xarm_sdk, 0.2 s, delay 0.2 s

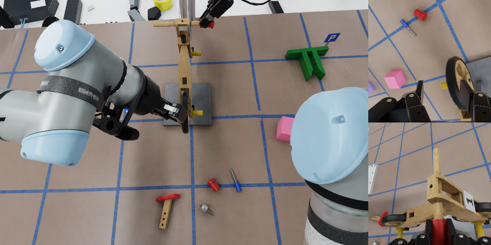R 683 -52 322, -32 62 -72, 91 -1 -42, 22. L 430 32 271, 4 -42 -91, 48 81 -35, 49. Camera 179 -17 801, 41 4 -91, -2 -100 -6
right.set_servo_cartesian([683.0, -52.2, 322.5, -149.9, -34.0, 71.1])
right.set_gripper_position(209)
left.set_servo_cartesian([430.4, 31.7, 270.8, -159.0, 13.5, 154.7])
left.set_gripper_position(476)

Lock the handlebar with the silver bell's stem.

right.set_servo_cartesian([683.0, -52.2, 322.4, -149.9, -34.0, 71.1])
right.set_gripper_position(2)
left.set_servo_cartesian([400.9, 33.9, 257.8, -157.6, 9.3, 162.0])
left.set_gripper_position(473)
